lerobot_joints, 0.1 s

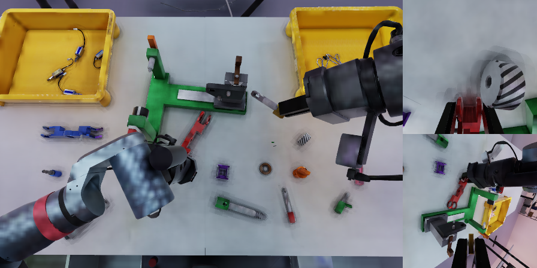R joints -34 -79 21 -123 73 -55 -61, 289 -137 263, 2 70 -71, -13 71 69, 6. L joints -28 30 -49 -112 12 78 -122, 246 65 19, 25 -15 -96, 52 86 0, 28. Camera 143 3 602, 29 0 -96, 1 -100 0
{"right_j1.pos": -33.7, "right_j2.pos": -78.7, "right_j3.pos": 21.1, "right_j4.pos": -122.7, "right_j5.pos": 73.0, "right_j6.pos": -55.4, "right_j7.pos": -61.1, "right_grip.pos": 13, "left_j1.pos": -27.7, "left_j2.pos": 30.2, "left_j3.pos": -49.0, "left_j4.pos": -112.3, "left_j5.pos": 11.8, "left_j6.pos": 78.1, "left_j7.pos": -121.8, "left_grip.pos": 62}

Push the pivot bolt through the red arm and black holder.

{"right_j1.pos": -33.6, "right_j2.pos": -78.7, "right_j3.pos": 21.1, "right_j4.pos": -122.7, "right_j5.pos": 72.9, "right_j6.pos": -55.4, "right_j7.pos": -61.1, "right_grip.pos": 0, "left_j1.pos": -28.5, "left_j2.pos": 30.0, "left_j3.pos": -49.0, "left_j4.pos": -112.0, "left_j5.pos": 12.9, "left_j6.pos": 78.5, "left_j7.pos": -121.3, "left_grip.pos": 0}
